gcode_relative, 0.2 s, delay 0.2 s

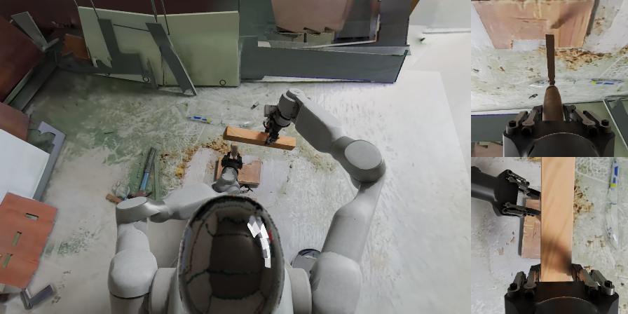R 625 -115 315, 4 22 -98, 100 3 4, 44. L 608 18 198, 80 -6 -59, 8 100 1, 32. Camera -11 1 1506, 42 1 -91, 5 -100 2

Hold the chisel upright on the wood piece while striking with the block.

T1 G91 G1 X0.0 Y0.0 Z0.0 A0.0 B0.0 C0.0 S0.0
T2 G91 G1 X-20.0 Y13.1 Z-4.8 A-9.3 B9.3 C4.3 S0.0
